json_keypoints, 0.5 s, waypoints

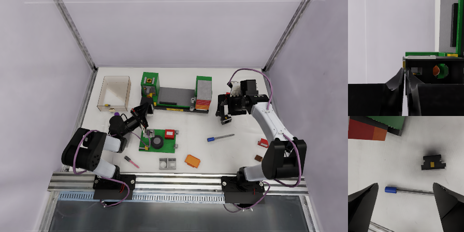R 321 -233 138, 47 33 -82, 25 -94 -24, 89. L 336 158 164, 64 -77 0, -1 0 -100, 4. Camera -173 12 956, 50 1 -87, 2 -100 -1
{"right": {"points": [264.9, -273.2, 236.6, 307.1, -182.1, 151.2, 334.7, -284.6, 125.3]}, "left": {"points": [258.9, 250.7, 164.2, 335.5, 158.4, 152.1, 335.7, 158.5, 175.6]}}

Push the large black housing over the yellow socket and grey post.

{"right": {"points": [264.7, -273.4, 236.5, 307.1, -182.2, 151.2, 334.8, -284.7, 125.4]}, "left": {"points": [273.7, 252.4, 163.6, 351.4, 160.9, 153.7, 351.3, 160.8, 173.7]}}
